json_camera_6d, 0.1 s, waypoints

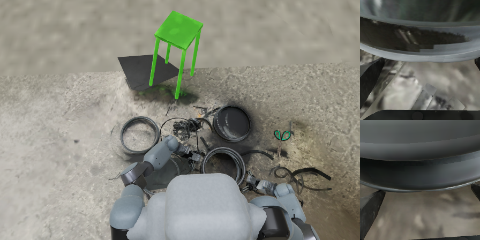R 357 371 1410, -70 -7 71, 40 -86 31, 101. L 156 289 1445, 73 51 46, -41 86 -31, 101. Camera 1460, -2 -35 -94
{"right": {"position": [0.357, 0.371, 1.410], "rotation": [-0.583, -0.507, -0.635, 0.404, -0.859, 0.315], "gripper": 0.101}, "left": {"position": [0.156, 0.289, 1.445], "rotation": [0.556, -0.040, -0.830, -0.406, 0.859, -0.313], "gripper": 0.101}}

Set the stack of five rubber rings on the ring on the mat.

{"right": {"position": [0.338, 0.353, 1.402], "rotation": [-0.553, -0.495, -0.670, 0.408, -0.862, 0.301], "gripper": 0.101}, "left": {"position": [0.183, 0.292, 1.426], "rotation": [0.516, -0.045, -0.855, -0.418, 0.858, -0.297], "gripper": 0.101}}
